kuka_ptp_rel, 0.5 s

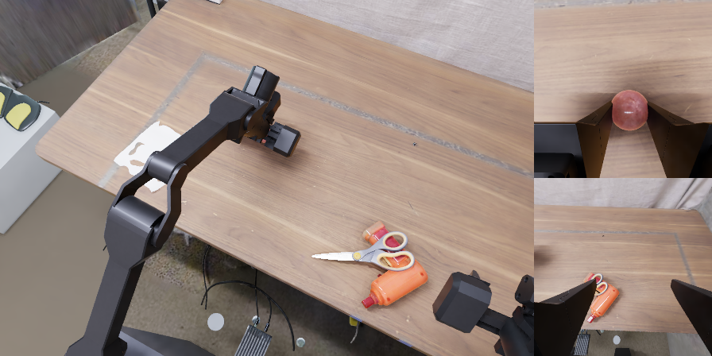R joints 1 71 74 -44 1 -1, 356 -245 283, 75 0 -66, 2 -100 2, 86. L joints -3 142 119 -38 0 1, 589 219 30, 48 -3 -88, -7 -100 0, 33. Camera 152 2 771, 40 20 -90, 44 -90 0

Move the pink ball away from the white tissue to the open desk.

L: PTP_REL {A1 -0.02, A2 0.49, A3 -1.01, A4 1.48, A5 -0.01, A6 -0.02}
L: GRIP(31.0)
